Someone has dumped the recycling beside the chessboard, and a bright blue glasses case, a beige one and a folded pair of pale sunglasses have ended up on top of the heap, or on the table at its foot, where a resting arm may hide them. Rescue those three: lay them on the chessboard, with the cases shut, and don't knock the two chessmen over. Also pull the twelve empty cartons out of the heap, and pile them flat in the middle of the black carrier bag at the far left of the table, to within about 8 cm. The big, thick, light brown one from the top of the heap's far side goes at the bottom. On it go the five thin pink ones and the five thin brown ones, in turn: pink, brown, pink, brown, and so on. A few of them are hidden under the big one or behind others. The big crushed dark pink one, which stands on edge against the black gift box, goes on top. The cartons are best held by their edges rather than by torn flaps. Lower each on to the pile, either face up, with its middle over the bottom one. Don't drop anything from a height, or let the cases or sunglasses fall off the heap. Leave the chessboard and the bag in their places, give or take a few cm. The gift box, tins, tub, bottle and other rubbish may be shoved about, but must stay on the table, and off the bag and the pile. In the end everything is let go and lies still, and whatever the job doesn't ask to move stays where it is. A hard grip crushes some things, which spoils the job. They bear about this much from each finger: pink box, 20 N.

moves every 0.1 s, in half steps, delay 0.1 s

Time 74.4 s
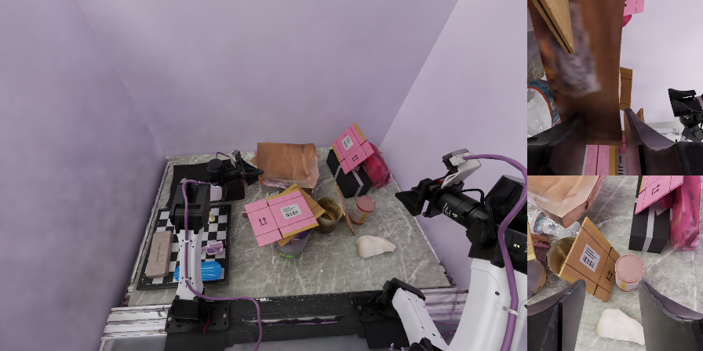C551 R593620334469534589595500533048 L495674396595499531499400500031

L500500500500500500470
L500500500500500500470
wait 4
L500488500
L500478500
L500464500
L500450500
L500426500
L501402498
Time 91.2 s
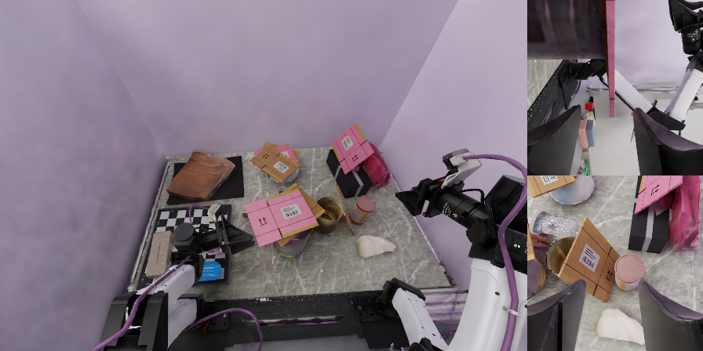C551 R593619334470534589595499532048 L489661319595502530502400500044

L522488529505490498490
L523486531505490498500
L516484527505492498500
L511482529507492498500
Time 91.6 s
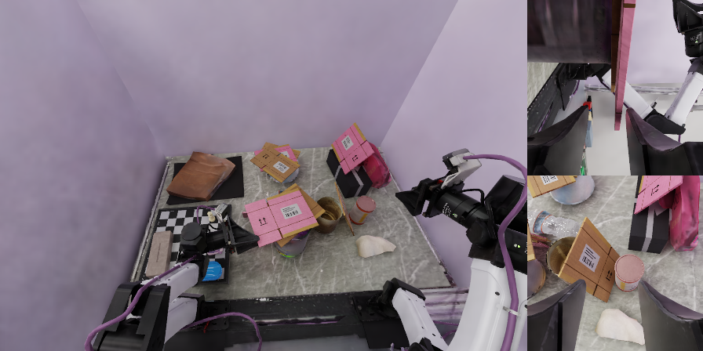C551 R593619334470534589595499532048 L493662319595503531502400502035

L511478529509492499500
L515478529510494497500
L519478530510494497500
L518478532510494497500
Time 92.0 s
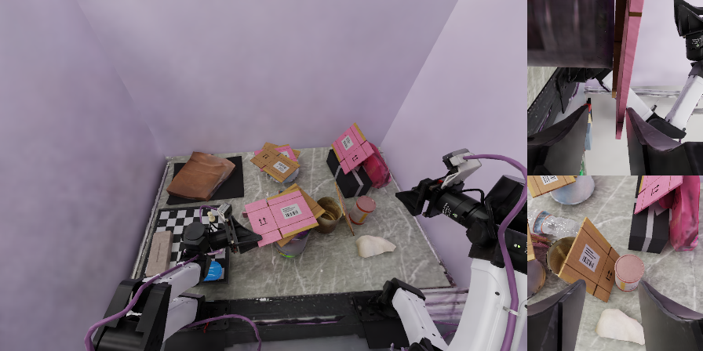C551 R593619334470534589595499532048 L495663320595503531502400503035

L513476530510494497500
L506472530511494498500
L501474526510494497500
L500476523510494497500
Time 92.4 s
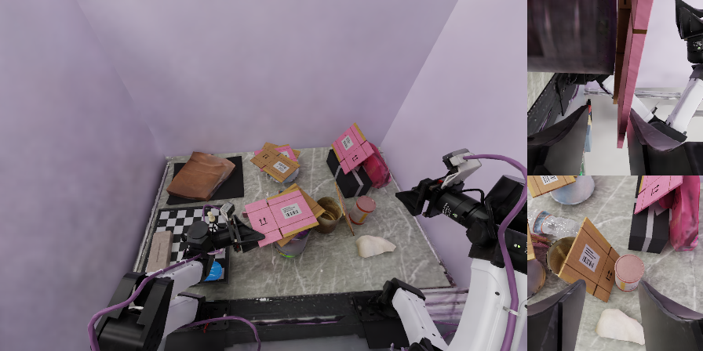C551 R593619334470534589595499532048 L496662321595503532502400502035

L501478522510494497500
L501478522510494497500
L500480519510496497500
L500484513507498498500
